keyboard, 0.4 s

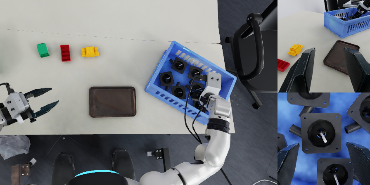R 388 804 183, 7 91 42, 98 0 -17, 63. L -130 680 126, 86 14 49, 50 -1 -87, 39. Camera 860, 18 96 21, 98 -18 0

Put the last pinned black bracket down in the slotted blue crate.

R> a22 r49 w3 i4 q9 j2 x1
